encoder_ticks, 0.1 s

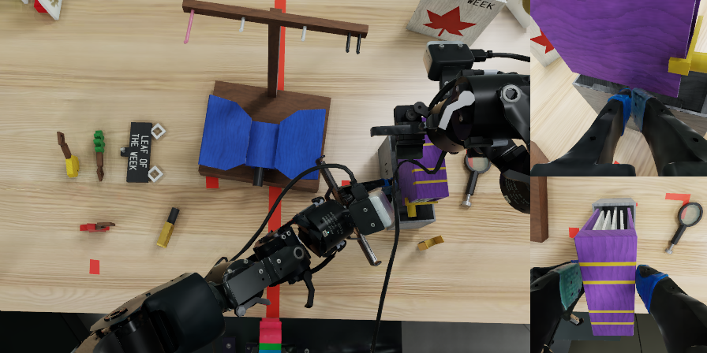R joints 54 48 -60 89 65 -32 -84, 322 -196 183, 13 -1 -99, 4 -100 1, 40. L joints -20 2 66 50 -5 4 -13, 283 -170 98, 54 -80 -26, -84 -49 -25, 0. Camera 132 7 822, 22 0 -98, 1 -100 0
2662,2589,1363,3063,2788,1688,1098,40,1822,2075,2800,2614,1996,2089,1899,0

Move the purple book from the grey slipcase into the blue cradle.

2696,2603,1363,3092,2791,1672,1070,0,1822,2075,2800,2614,1996,2089,1899,0
